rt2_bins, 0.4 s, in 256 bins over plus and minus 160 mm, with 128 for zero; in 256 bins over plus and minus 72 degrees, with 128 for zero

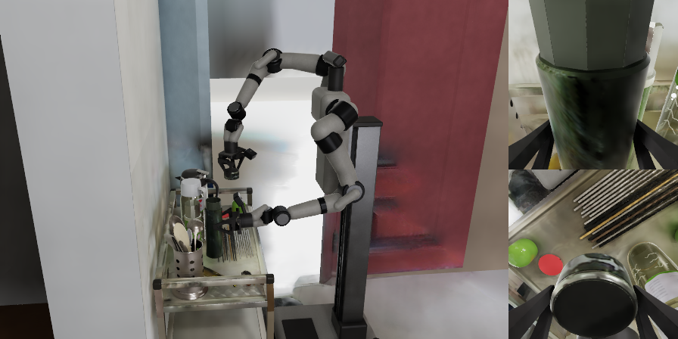R 392 -30 280, -2 0 -100, 57 82 -1, 64. L 469 199 164, 100 -5 -7, -5 -100 0, 64. Camera 511 1793 957, -11 -93 -34, -99 11 0

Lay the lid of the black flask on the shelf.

0 118 93 108 127 128 110 189 152 144 128 128 128 137 190
